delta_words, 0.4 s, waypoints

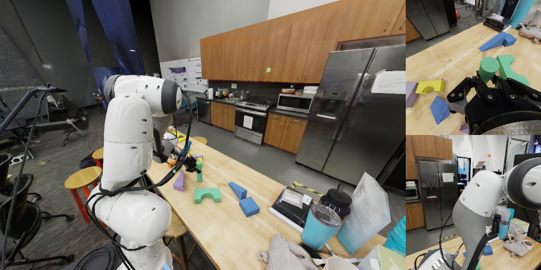R -55 593 697, 76 65 -9, -9 -3 -100, 35. Camera 688, -2 44 90, 100 5 0

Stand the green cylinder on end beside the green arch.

R down 2 tipaway 1 tipright 1 close 35
